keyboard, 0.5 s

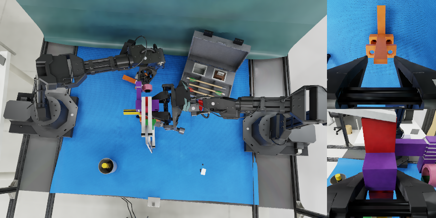R -49 755 198, -99 13 -4, -4 1 100, 30. L -76 897 385, -34 93 12, 33 0 94, 39. Camera 1047, 1 97 25, 100 -1 0

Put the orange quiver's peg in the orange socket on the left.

R> x30 L> a1 f4 w1 x4
